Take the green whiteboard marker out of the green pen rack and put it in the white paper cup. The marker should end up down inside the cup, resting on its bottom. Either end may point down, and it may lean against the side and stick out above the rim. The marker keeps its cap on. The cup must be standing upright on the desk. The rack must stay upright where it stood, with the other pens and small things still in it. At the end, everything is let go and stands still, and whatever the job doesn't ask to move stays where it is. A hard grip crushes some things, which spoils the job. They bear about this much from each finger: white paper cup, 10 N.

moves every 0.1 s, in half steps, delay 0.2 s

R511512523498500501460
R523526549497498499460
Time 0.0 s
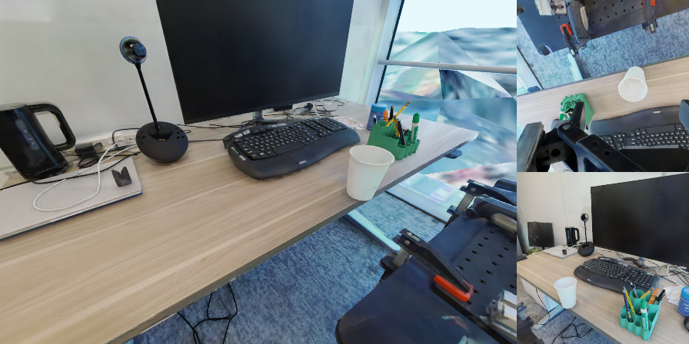C533 R565475305520595525405525482088e643411210

R533538573496496500460
R541546589495494498467
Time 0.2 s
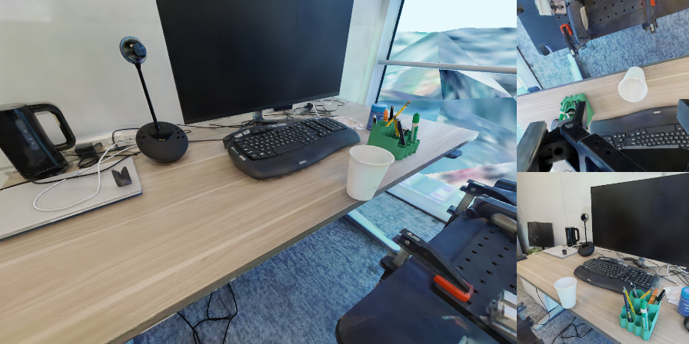C533 R565476305520595524405525482080e643410211

R545548592495494498477
R533536569497496497487
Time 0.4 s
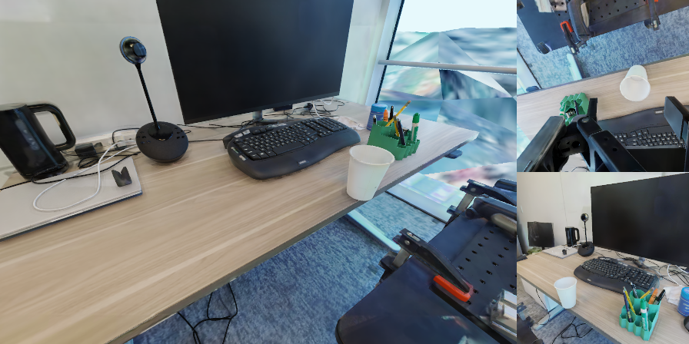C533 R567478310520595524405524481060e642409212

R533534567497494497500
R533532569497492497500
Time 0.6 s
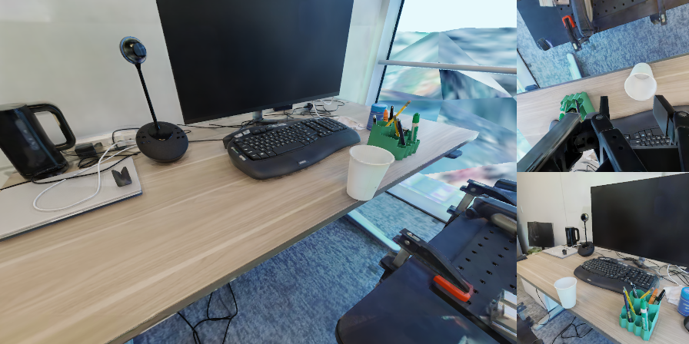C533 R570482316520595522405524480044e640408215

R538536580496492495500
R535532568497494497500
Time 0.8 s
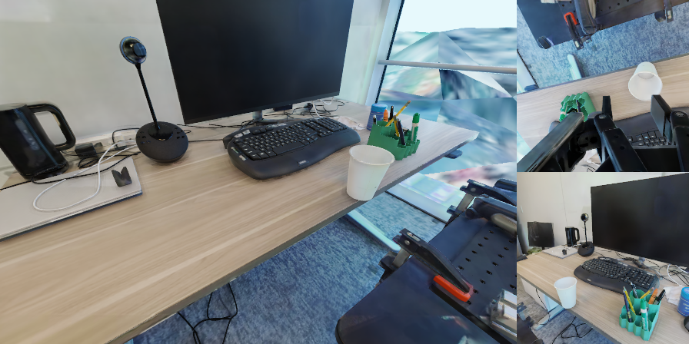C533 R572484320520596521405525479042e638406218

R534536570494494496500
R536538574494492496500
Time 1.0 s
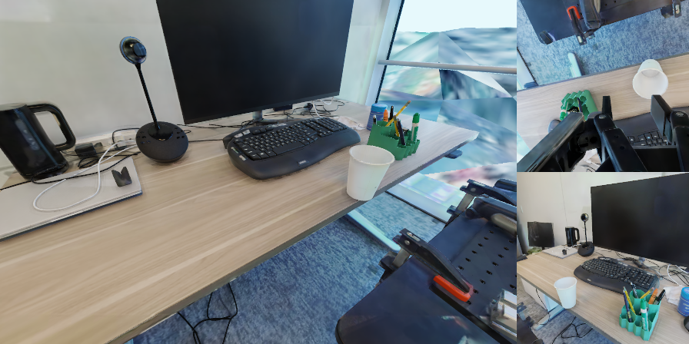C533 R574486324520596521406525478042e638406220

R538538582492490497500
R531530569495492498500
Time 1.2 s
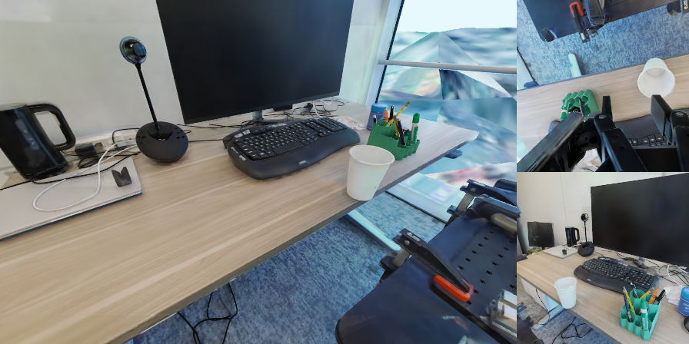C533 R577489330521596519406525476042e635404224

R531530574493492498500
R531530578494492496500
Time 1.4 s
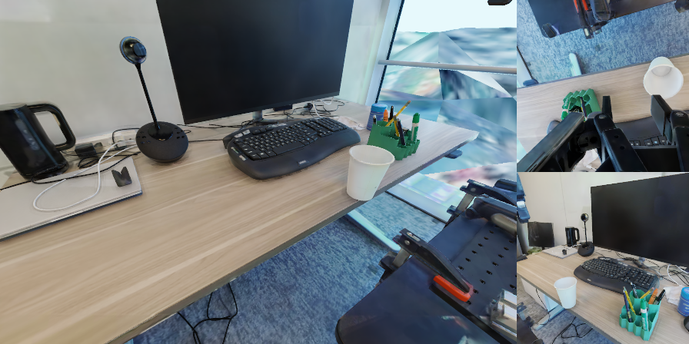C533 R580493335521596518407525474042e634403228

R534532588492490497500
R527526575494492496500
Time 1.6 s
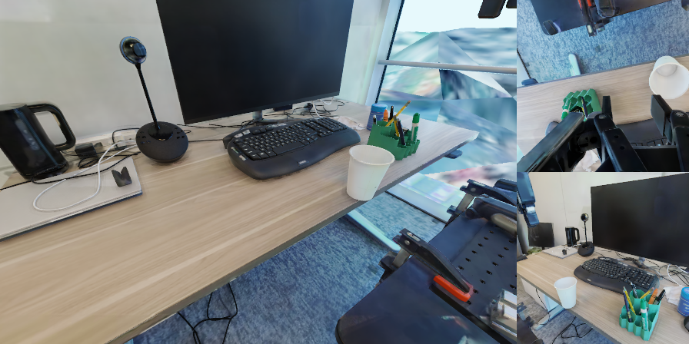C533 R582495339521596516407525473042e633402232

R529530579492492497500
R530532581492492497500
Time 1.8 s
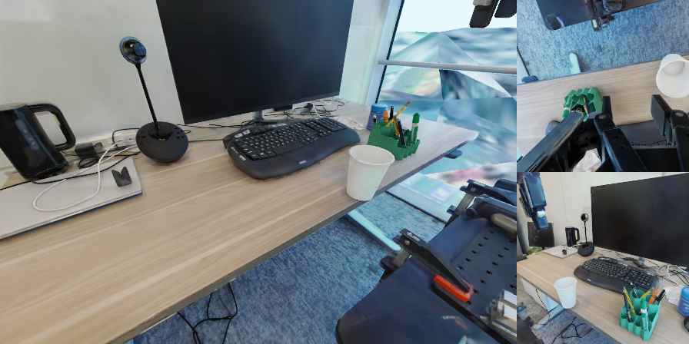C533 R584498344522596515408525471042e631401236

R534534588492490497500
R530528576495492498500
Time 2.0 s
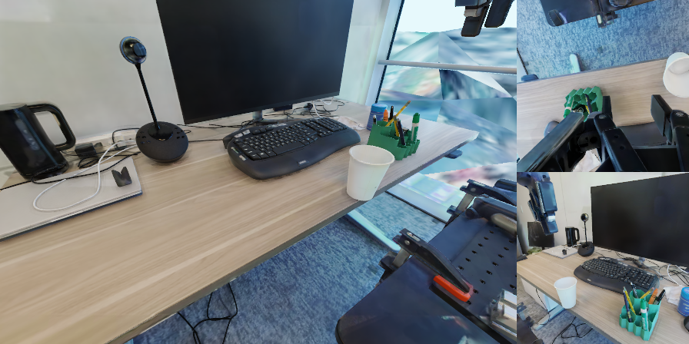C533 R586500349522597513408525469042e630400242

R531530580495492498500
R530530583494492496500
